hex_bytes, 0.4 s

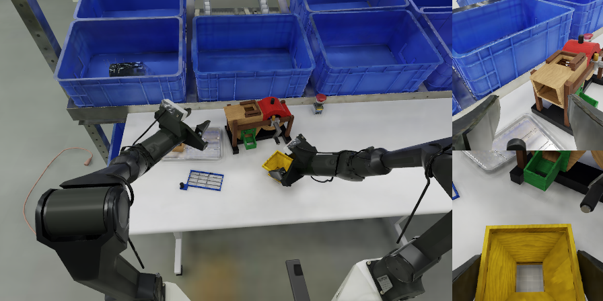R 167 672 484, -58 65 49, 65 2 76, 82. L -80 524 536, 53 22 82, 81 16 -57, 59. Camera 733, 0 78 63, 100 0 0

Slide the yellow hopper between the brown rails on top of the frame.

B2C85D62C6D29797934A055F7878967F36D16C5678
